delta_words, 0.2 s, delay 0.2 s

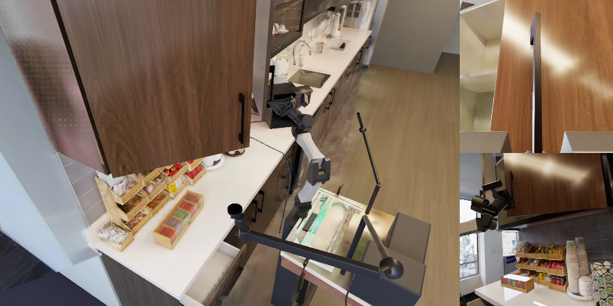R 201 689 1343, -76 -64 12, 17 0 99, 11. Camera 1369, 0 60 80, 100 0 0

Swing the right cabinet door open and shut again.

R left 68 up 2 cw 7 tipleft 2 close 11
